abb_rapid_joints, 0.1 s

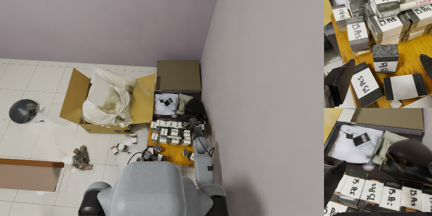R joints -72 81 31 100 4 -35 -10, 534 -219 250, 79 11 -61, 14 -99 1, 100. L joints 91 -70 -4 -101 -10 15 -4, 310 52 146, 66 -35 -67, -41 -91 7, 79. Camera 47 -34 1469, 43 2 -90, 1 -100 -1
T_ROB_R: MoveAbsJ [-71.5,80.7,31.4,99.8,3.6,-34.6,-9.7], vmax, fine, tool0;
T_ROB_R: g_MoveTo 100.4;
T_ROB_L: MoveAbsJ [91.5,-70.0,-3.6,-101.5,-10.3,14.8,-3.8], vmax, fine, tool0;
T_ROB_L: g_MoveTo 78.8;

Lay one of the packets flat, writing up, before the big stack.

T_ROB_L: MoveAbsJ [91.1,-70.1,-3.5,-101.1,-10.3,14.7,-3.7], vmax, fine, tool0;
T_ROB_L: g_MoveTo 78.2;
